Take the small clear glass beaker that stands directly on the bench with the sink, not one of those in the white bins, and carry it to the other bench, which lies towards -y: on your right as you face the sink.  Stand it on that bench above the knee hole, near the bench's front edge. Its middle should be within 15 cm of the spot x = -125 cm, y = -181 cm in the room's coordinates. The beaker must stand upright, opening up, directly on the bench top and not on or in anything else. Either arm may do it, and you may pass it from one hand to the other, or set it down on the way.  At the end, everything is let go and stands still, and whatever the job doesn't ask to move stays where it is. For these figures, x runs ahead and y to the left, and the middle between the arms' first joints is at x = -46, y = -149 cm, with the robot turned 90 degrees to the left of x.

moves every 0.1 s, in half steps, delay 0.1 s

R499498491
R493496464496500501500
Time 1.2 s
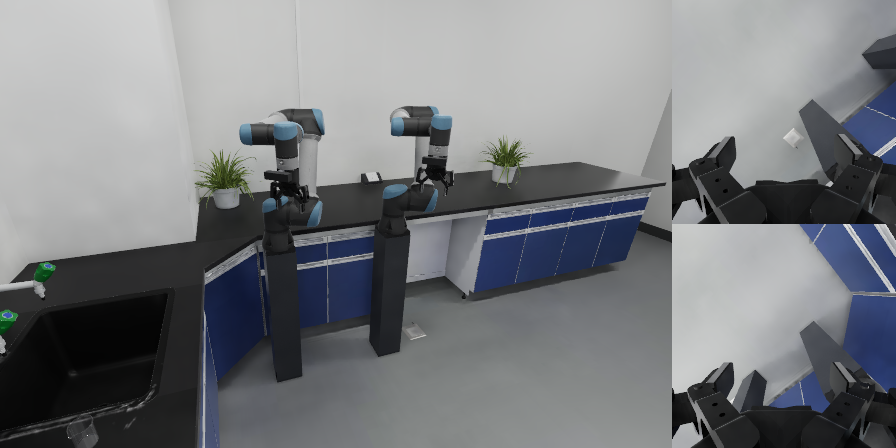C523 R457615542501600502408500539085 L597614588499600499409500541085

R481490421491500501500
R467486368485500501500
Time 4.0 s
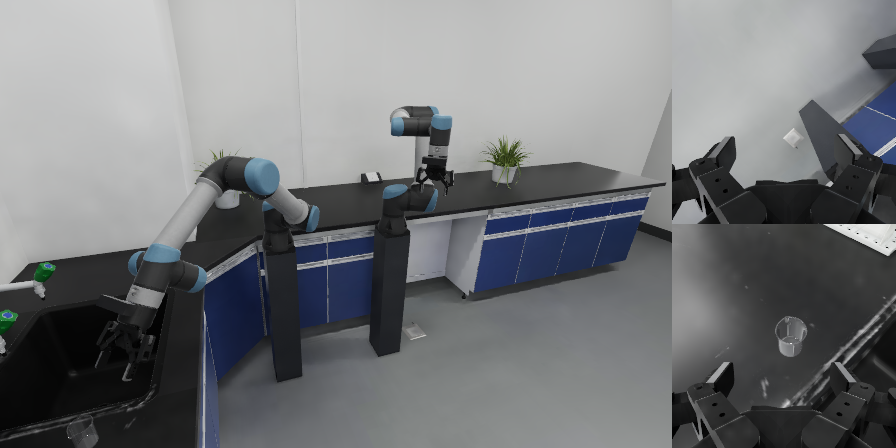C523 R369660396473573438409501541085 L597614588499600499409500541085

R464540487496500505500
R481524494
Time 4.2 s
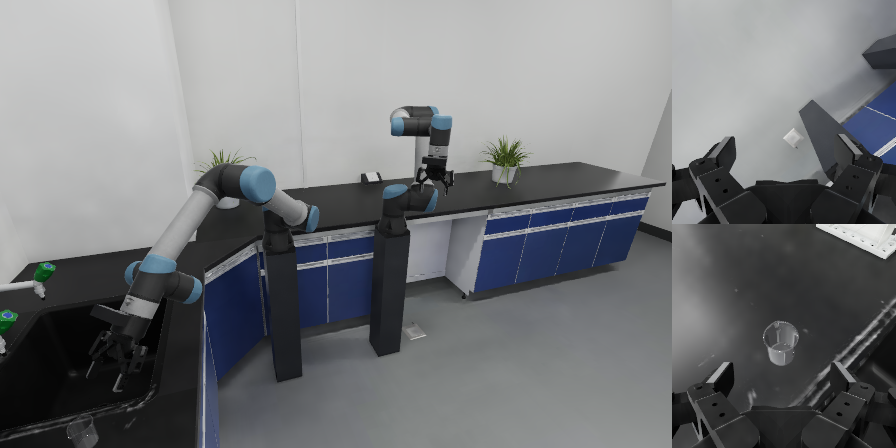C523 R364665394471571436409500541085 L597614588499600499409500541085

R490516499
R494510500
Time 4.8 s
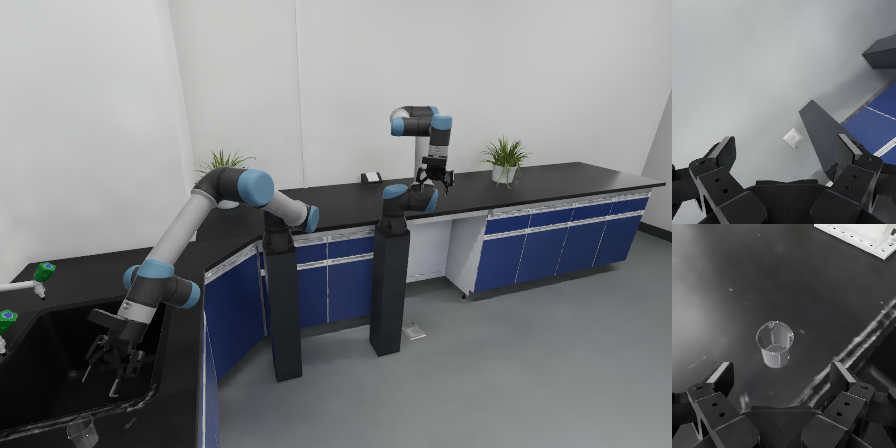C523 R363667393471571436409500541085 L597614588499600499409500541085

hold
hold
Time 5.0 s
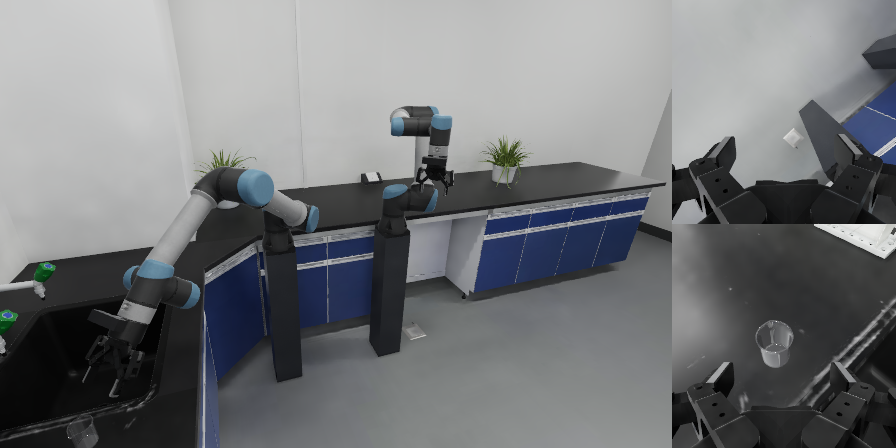C523 R363667393471571436409500541085 L597614588499600499409500541085

hold
R497508489
R489530463
R478560430
R472586403
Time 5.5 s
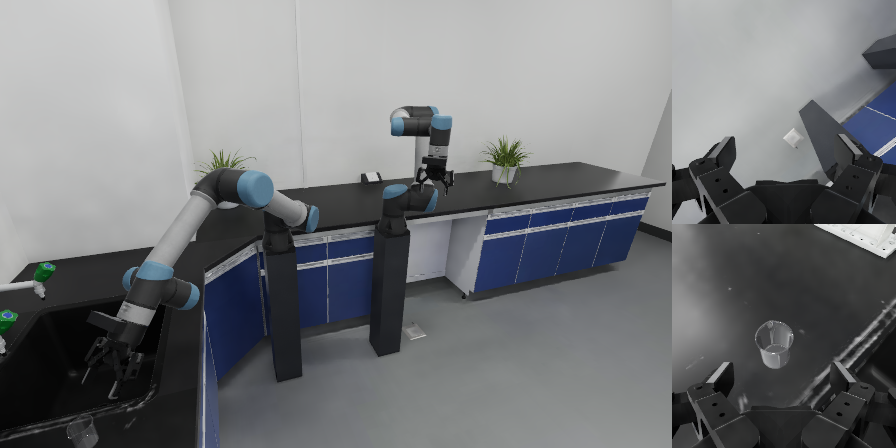C523 R362669391471571436409500541085 L597614588499600499409500541085

R472598397
R478590411
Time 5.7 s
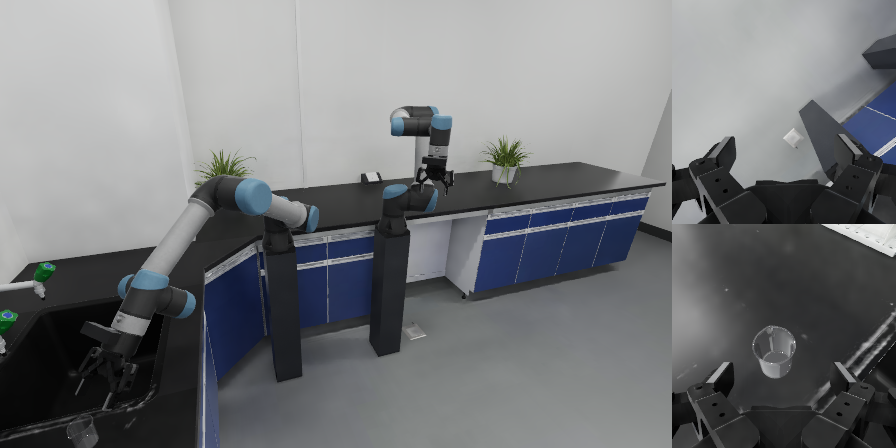C523 R360674385471571436409500541085 L597614588499600499409500541085

R487566437
R493540462
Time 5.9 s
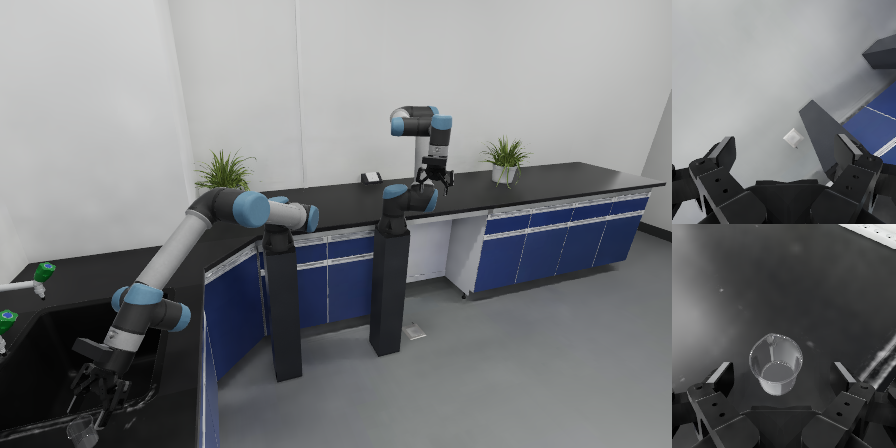C523 R358679381471571436409500541085 L597614588499600499409500541085

R498522479
R501510490
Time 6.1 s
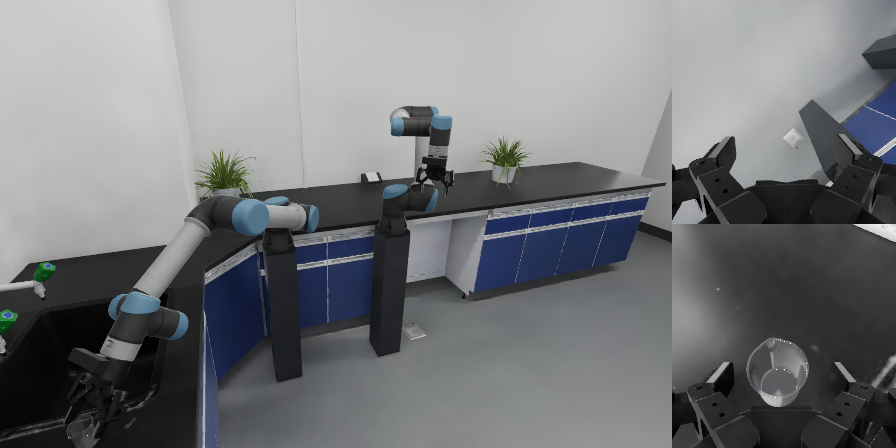C523 R358682378471571436409500541085 L597614588499600499409500541085

R502504494
R503500497
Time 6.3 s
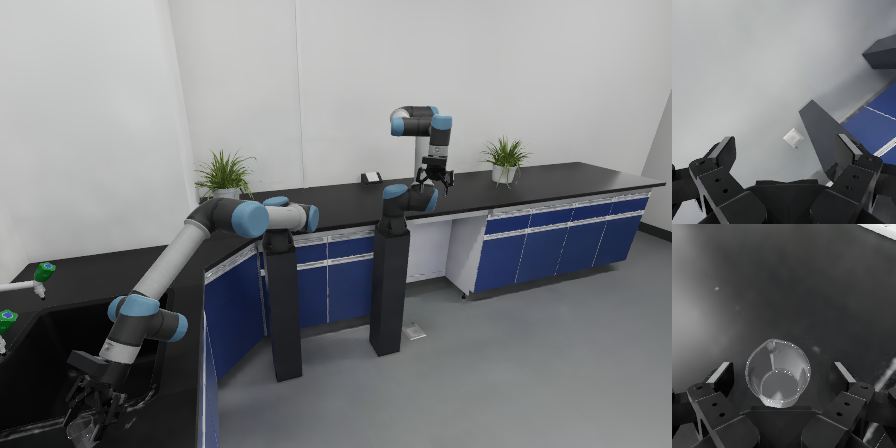C523 R358683378471571436409500541085 L597614588499600499409500541085

R503500497
hold
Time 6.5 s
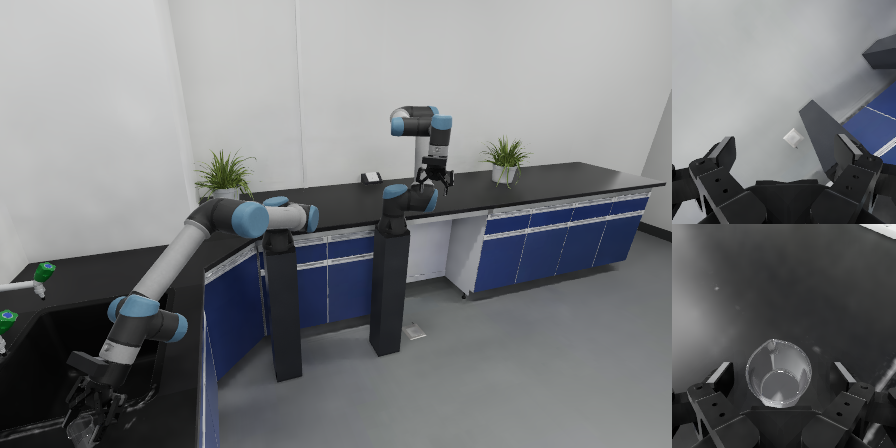C523 R358683377471571436409500541085 L597614588499600499409500541085

hold
hold
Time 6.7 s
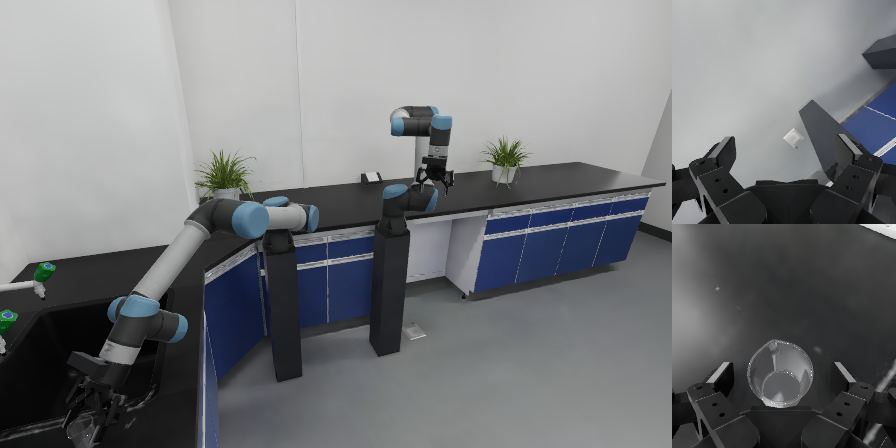C523 R358683377471571436409500541085 L597614588499600499409500541085

hold
hold
R499500502500498500460
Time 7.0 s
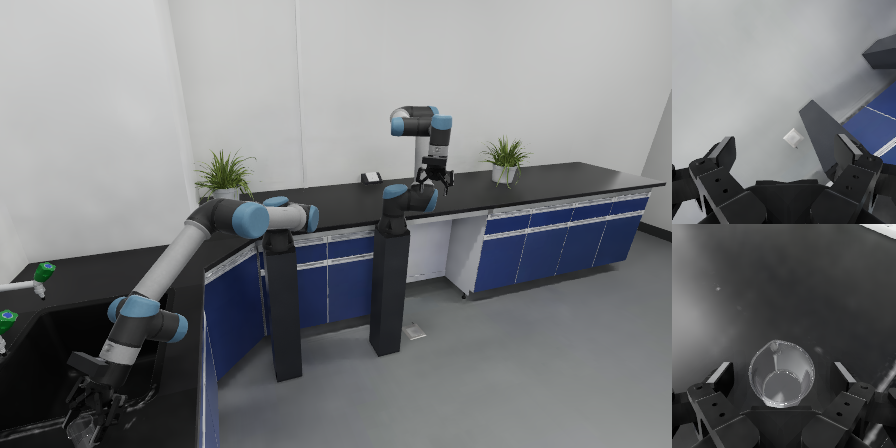C523 R358683377471571436409500541085 L597614588499600499409500541085

R499500502500498500460
R499498502500498500460
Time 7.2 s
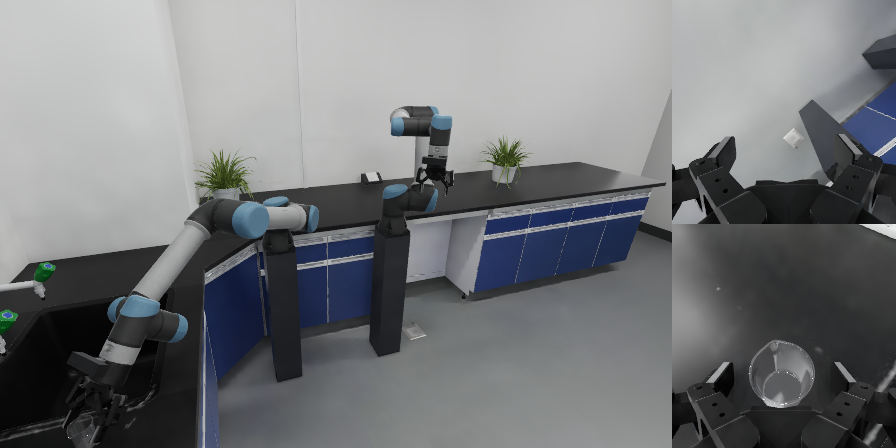C523 R358683377471571436409500541085 L597614588499600499409500541085

hold
R497496501500500500460
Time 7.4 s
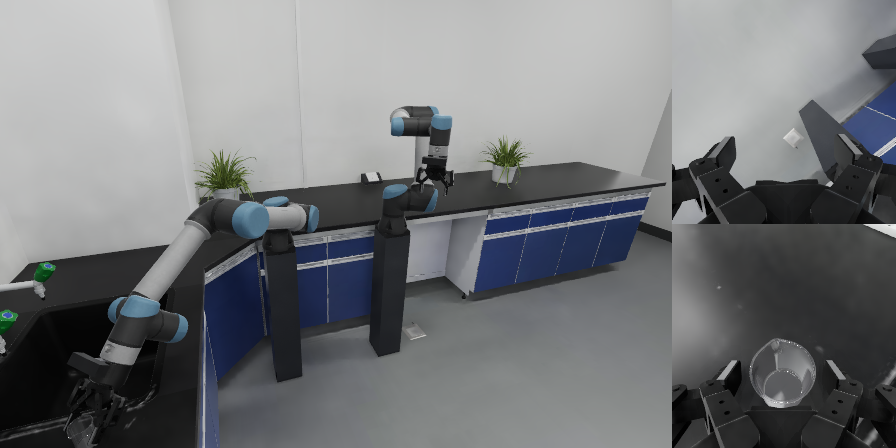C523 R358683377471571436409500540059 L597614588499600499409500541085

R498496499500500500460
R498494499498500499460
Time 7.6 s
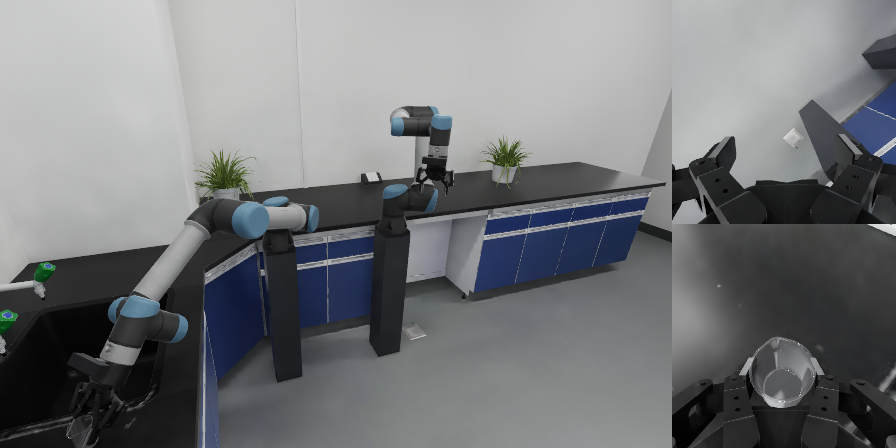C523 R358684377471571436409500540045 L597614588499600499409500541085

R498494499498500499460
R498494499498500499460
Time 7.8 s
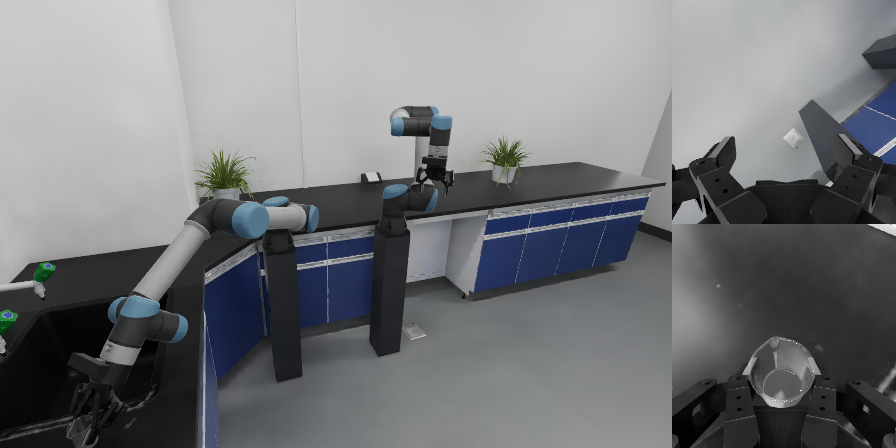C523 R358683377472571436408500540041 L597614588499600499409500541085

R498494499500500500460
R500496500500500500460
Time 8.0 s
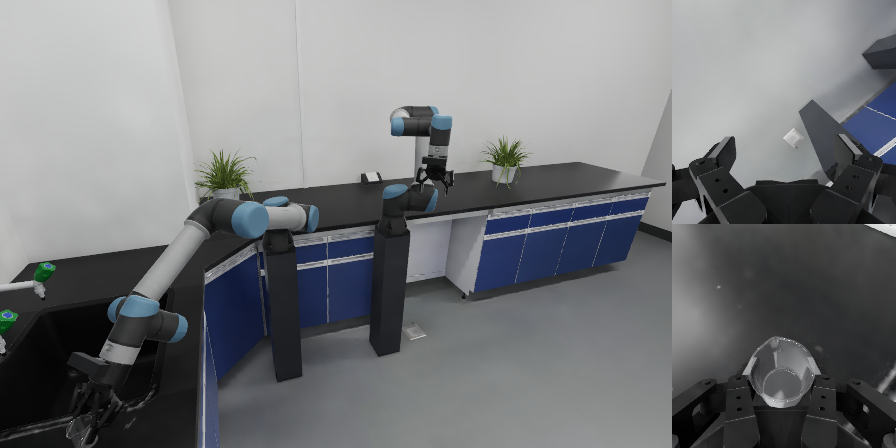C523 R358683377472571435408500540041 L597614588499600499409500541085

hold
hold
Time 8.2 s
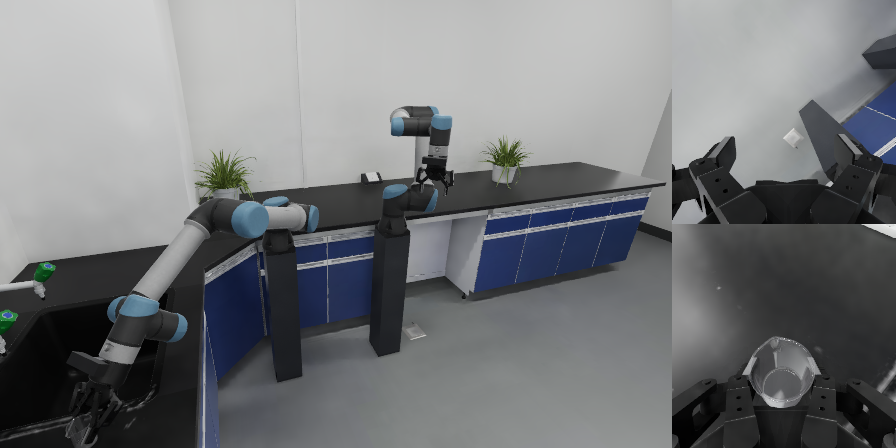C523 R358683377472571435408500540041 L597614588499600499409500541085

hold
hold
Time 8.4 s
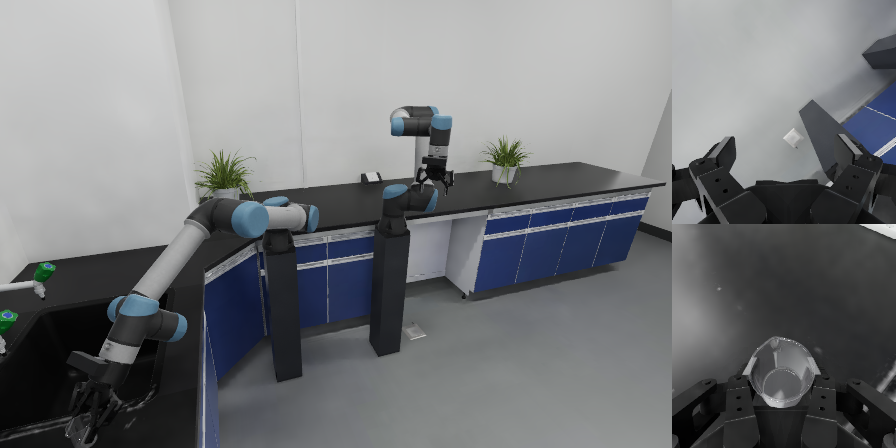C523 R358682377472571435408500540041 L597614588499600499409500541085

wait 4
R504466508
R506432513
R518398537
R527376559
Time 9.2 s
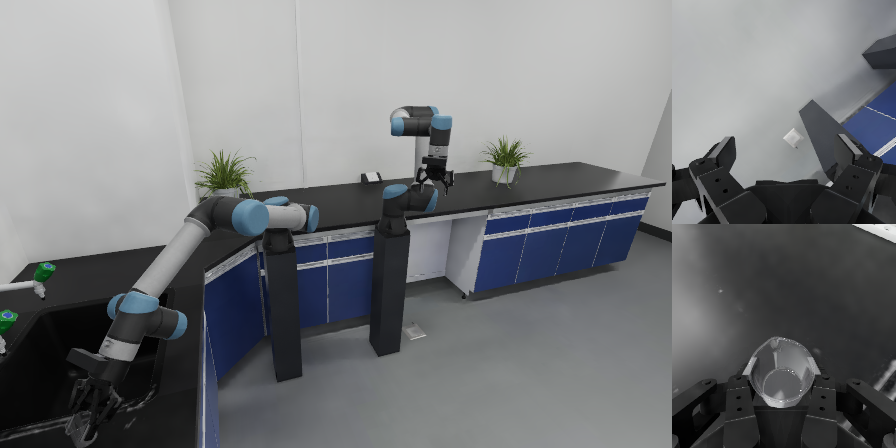C523 R358678378472571435408500540040 L597614588499600499409500541085

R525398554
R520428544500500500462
